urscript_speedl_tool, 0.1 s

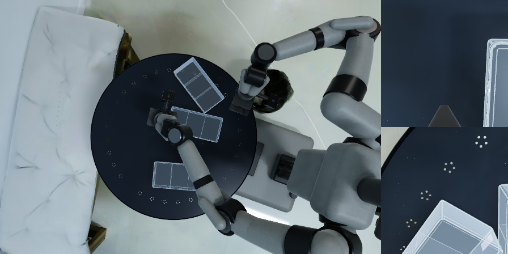R 187 1043 165, 1 100 -3, -34 -3 -94, 89. L -106 1133 111, -8 95 30, 96 15 -23, 0. Camera 1216, 0 100 6, 100 0 0

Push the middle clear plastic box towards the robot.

speedl(in_tool([0.000, 0.000, 0.000, 0.00, 0.00, 0.00]), a=5) # right
rq_move(3) # right
speedl(in_tool([-0.035, 0.048, 0.111, -0.05, -0.02, -0.02]), a=5) # left
rq_move(255) # left
